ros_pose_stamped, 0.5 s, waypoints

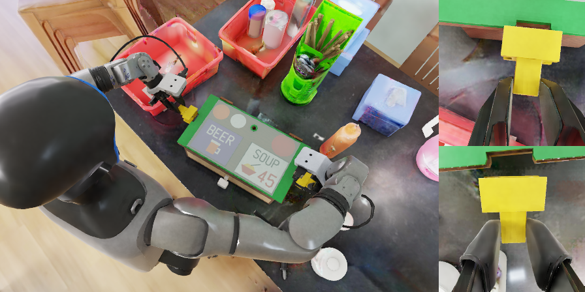R 242 -347 94, 0 18 -98, 98 -20 -4, 20. L 288 67 98, -5 -60 -80, -100 3 3, 20. Camera -4 -202 809, 31 15 -94, 43 -90 -1
right_pose: {position: {x: 0.2422, y: -0.3470, z: 0.0939}, orientation: {x: -0.774, y: -0.627, z: -0.059, w: 0.071}}
right_gripper: {position: 0.0200}
left_pose: {position: {x: 0.2877, y: 0.0667, z: 0.0981}, orientation: {x: 0.662, y: -0.678, z: 0.211, w: 0.240}}
left_gripper: {position: 0.0203}

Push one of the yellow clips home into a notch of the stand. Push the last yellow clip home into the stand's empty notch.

right_pose: {position: {x: 0.2408, y: -0.3441, z: 0.0939}, orientation: {x: -0.770, y: -0.631, z: -0.055, w: 0.078}}
right_gripper: {position: 0.0037}
left_pose: {position: {x: 0.2877, y: 0.0656, z: 0.0959}, orientation: {x: 0.664, y: -0.677, z: 0.216, w: 0.235}}
left_gripper: {position: 0.0046}
